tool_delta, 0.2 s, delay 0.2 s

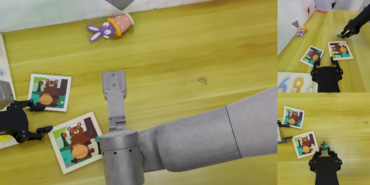R -40 852 267, -6 91 41, 99 0 16, 27. L -214 867 321, 76 57 32, 38 1 -93, 46. Camera 886, 0 91 41, 100 0 0

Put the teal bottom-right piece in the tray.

R484451506511501477495 L500500500500500500499
